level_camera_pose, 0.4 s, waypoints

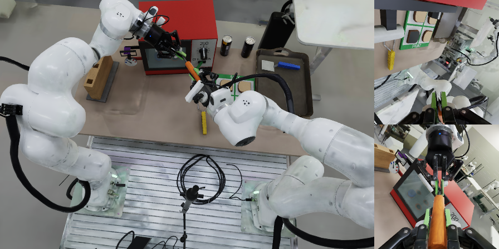R 46 838 568, -44 18 88, 58 -69 43, 24. L -4 853 664, 81 49 -33, 59 -70 40, 5. Camera 1170, 2 92 39, 100 -2 0
R511709392456518588558431543024 L499713416581549467559430540005

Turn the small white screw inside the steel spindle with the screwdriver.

R511710392455518588558431543000 L499713416581549467559430540036
